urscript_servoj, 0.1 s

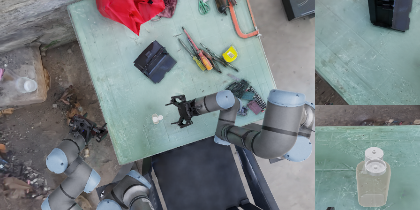R joints -31 -118 -135 35 113 -18, 315 44 89, 3 82 -58, 100 -4 0, 88. L joints -63 -61 -124 -77 61 70, 401 335 285, 32 -39 -87, -73 -68 4, 88. Camera 382 38 1694, -1 3 -100, -32 -95 -2
servoj([-0.5364, -2.0673, -2.3598, 0.6104, 1.9699, -0.3087]) # right
rq_move(0) # right
servoj([-1.1061, -1.0715, -2.1623, -1.3504, 1.0658, 1.2287]) # left
rq_move(0) # left

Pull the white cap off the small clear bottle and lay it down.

servoj([-1.2767, -1.1473, -2.2919, -1.2761, 0.9655, 1.5048]) # left
